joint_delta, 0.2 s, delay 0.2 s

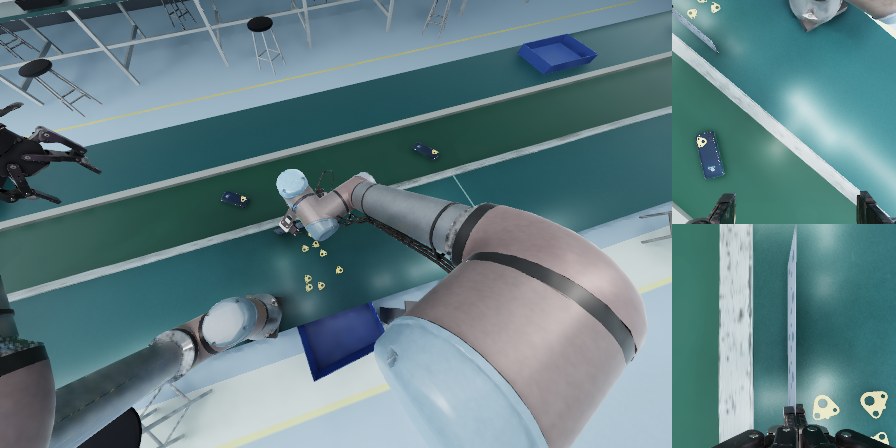R joints 129 -70 109 -135 -92 -70, 365 156 79, 11 4 -99, -93 -34 -11, 2. L joints 120 -102 86 -73 -90 -30, 271 612 438, 0 0 -100, -87 50 0, 88. Camera 61 5 778, 38 5 -92, 6 -100 -3

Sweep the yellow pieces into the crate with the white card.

R503494510498500503498
